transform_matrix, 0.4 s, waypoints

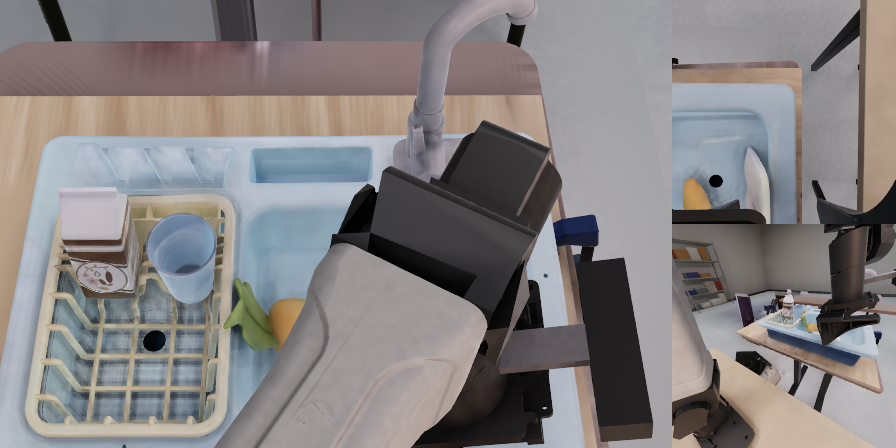R 289 -164 99, 0 -26 -97, -100 0 0, 74. Camera 98 -117 686, 51 0 -86, 0 -100 0
matrix: -0.003 -1.000 0.001 0.289 -0.966 0.003 -0.260 -0.164 0.260 -0.002 -0.966 0.099; gripper: 0.074

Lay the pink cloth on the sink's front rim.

matrix: -0.010 -1.000 -0.006 0.314 -0.966 0.011 -0.257 -0.171 0.257 0.004 -0.966 0.108; gripper: 0.058
